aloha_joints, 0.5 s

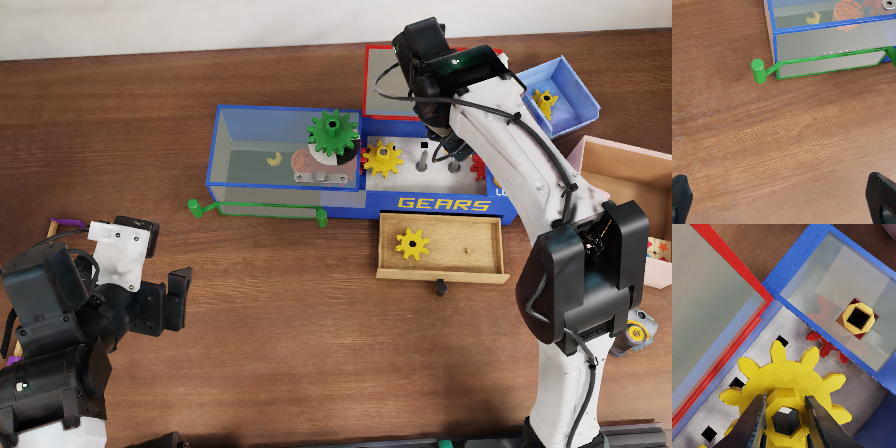R joints 18 121 110 -67 26 73, 456 -177 163, 32 -35 -88, -83 -55 -8, 20. L joints 14 47 45 -47 20 21, 248 250 216, 67 -18 -72, -25 -97 0, 84. Camera 28 23 885, 37 -1 -93, -5 -100 -1
[0.241, 0.827, 0.791, -0.825, 0.344, 0.373, 0.85, 0.322, 2.107, 1.920, -1.168, 0.456, 1.283, 0.20]

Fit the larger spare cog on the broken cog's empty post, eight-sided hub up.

[0.242, 0.827, 0.791, -0.829, 0.344, 0.373, 0.85, 0.317, 2.108, 1.850, -1.125, 0.479, 1.292, 0.07]
